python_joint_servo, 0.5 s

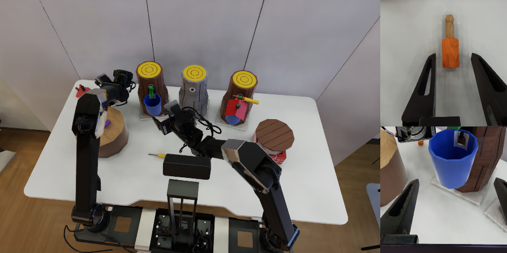R joints 54 123 -77 -31 -10 3, 359 118 162, 70 66 -25, 69 -73 1, 83. L joints -3 133 -97 21 34 -45, 513 399 31, 47 53 -70, 78 -63 4, 39. Camera -154 -17 865, 55 4 -83, 10 -99 3
right.servo_j([0.943, 2.141, -1.350, -0.535, -0.171, 0.047])
right.gripper.move(0.083)
left.servo_j([-0.048, 2.322, -1.692, 0.360, 0.591, -0.780])
left.gripper.move(0.039)

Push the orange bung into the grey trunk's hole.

right.gripper.move(0.084)
left.servo_j([-0.035, 2.344, -1.664, 0.316, 0.579, -0.773])
left.gripper.move(0.000)
